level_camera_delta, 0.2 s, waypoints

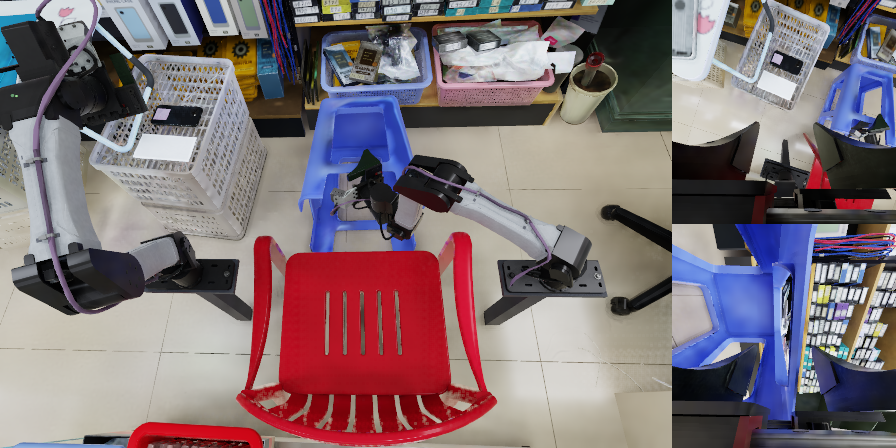R 21 964 642, -43 9 90, -2 -100 9, 87. L -459 550 514, -20 65 73, 97 1 26, 86. Camera 1281, -6 90 42, 100 7 0

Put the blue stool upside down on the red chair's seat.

R491498497500495501500 L500500500500500500501
